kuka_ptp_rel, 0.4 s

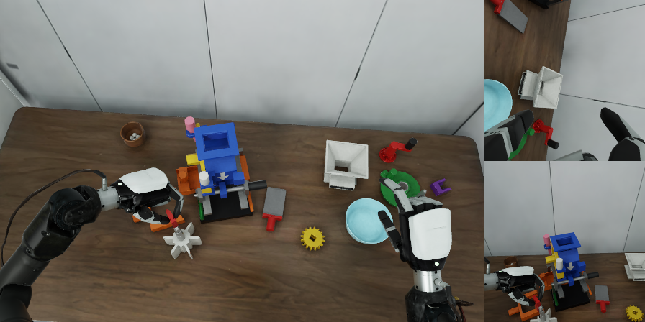R joints 4 -63 12 -28 -23 13 -31, 404 -315 250, 74 38 -55, 54 15 83, 71, tips -13 110 183, -9 201 178, -16 123 108, -30 128 112, -51 130 118. L joints -31 44 -21 -17 7 8 -53, 370 131 124, -49 -39 -78, 58 -81 4, 10, tips 43 147 165, 42 173 161, 39 129 100, 54 131 101, 76 130 103. Camera 102 -56 1005, 44 4 -90, 8 -100 0

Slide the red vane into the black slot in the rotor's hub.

R: GRIP(75.8)
L: PTP_REL {A1 0.25, A2 0.39, A3 -2.09, A4 0.54, A5 0.22, A6 -0.63, A7 2.38}
L: GRIP(2.8)
